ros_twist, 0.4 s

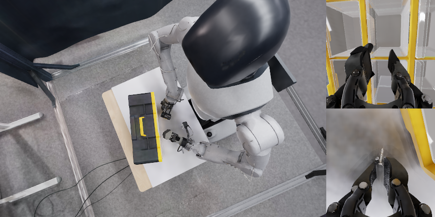R 205 -108 15, 32 11 -94, 70 -70 16, 11. L 291 70 170, 65 -75 10, 12 -2 -99, 23. Camera 323 128 1244, -8 -19 -98, -90 43 -1

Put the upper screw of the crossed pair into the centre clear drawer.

right_twist: {linear: {x: -0.002, y: 0.000, z: -0.001}, angular: {x: 0.00, y: 0.01, z: -0.01}}
right_gripper: {position: 0.011}
left_twist: {linear: {x: -0.009, y: -0.020, z: 0.027}, angular: {x: -0.02, y: -0.06, z: -0.02}}
left_gripper: {position: 0.023}
